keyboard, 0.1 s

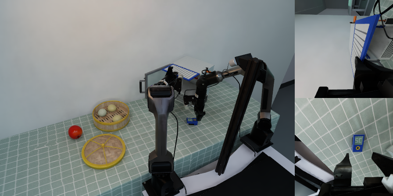R 288 772 925, 1 100 -1, 5 1 100, 69. L 160 562 1026, 56 1 83, 0 100 -1, 5. Camera 841, 0 58 82, 100 0 0

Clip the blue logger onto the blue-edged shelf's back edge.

R> f6 w1 L> x5
